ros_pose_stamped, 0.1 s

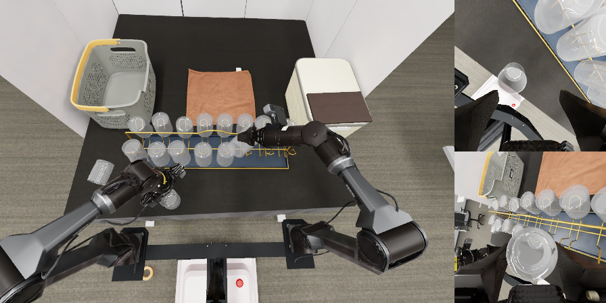R 301 -110 267, 34 65 -68, 21 -76 -62, 66. L 176 159 163, 14 -7 -99, 69 -71 14, 97. Camera 0 0 850, 40 -6 -92, -5 -100 4
right_pose: {position: {x: 0.3009, y: -0.1104, z: 0.2667}, orientation: {x: -0.916, y: -0.039, z: -0.201, w: 0.345}}
right_gripper: {position: 0.0661}
left_pose: {position: {x: 0.1763, y: 0.1587, z: 0.1628}, orientation: {x: 0.923, y: 0.378, z: 0.051, w: 0.057}}
left_gripper: {position: 0.0972}

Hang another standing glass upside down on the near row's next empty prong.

right_pose: {position: {x: 0.3042, y: -0.1158, z: 0.2660}, orientation: {x: -0.918, y: -0.098, z: -0.236, w: 0.304}}
right_gripper: {position: 0.0553}
left_pose: {position: {x: 0.1644, y: 0.1736, z: 0.1463}, orientation: {x: 0.924, y: 0.375, z: 0.073, w: -0.003}}
left_gripper: {position: 0.0981}
